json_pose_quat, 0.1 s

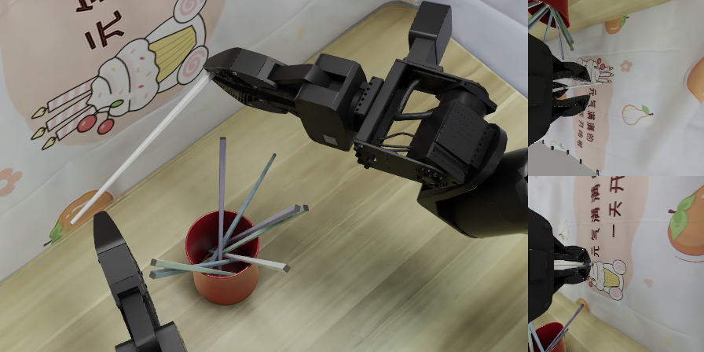R 505 -98 309, 95 21 -24, -22 -15 -96, 8. L 467 98 293, 90 -42 8, -6 6 100, 30. Camera 166 218 949, 30 -35 -89, -76 -65 0
{"right": {"position": [0.505, -0.098, 0.309], "rotation": [0.459, -0.639, 0.463, -0.409], "gripper": 0.008}, "left": {"position": [0.467, 0.098, 0.293], "rotation": [0.626, 0.567, 0.373, 0.384], "gripper": 0.030}}

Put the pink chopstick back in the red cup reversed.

{"right": {"position": [0.513, -0.107, 0.329], "rotation": [0.423, -0.681, 0.411, -0.435], "gripper": 0.000}, "left": {"position": [0.456, 0.107, 0.290], "rotation": [0.630, 0.569, 0.362, 0.385], "gripper": 0.044}}
